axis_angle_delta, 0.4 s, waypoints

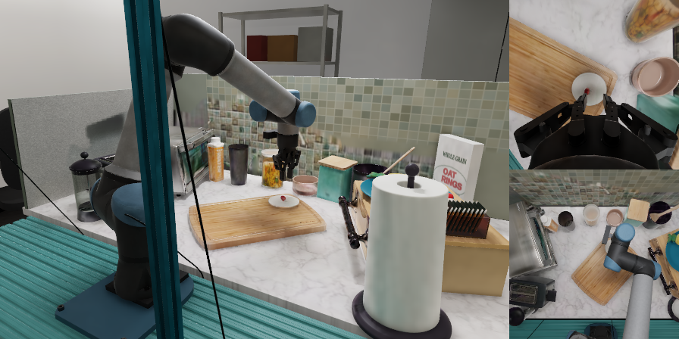R 611 -86 124, -1 0 -100, 96 -27 -1, 34. Camera -510 -578 527, 83 46 -30, 49 -87 0

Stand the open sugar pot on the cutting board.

position: 12.0 -0.4 -3.3; rotation: 0.05 -0.05 1.00 8.2; gripper: 3.4
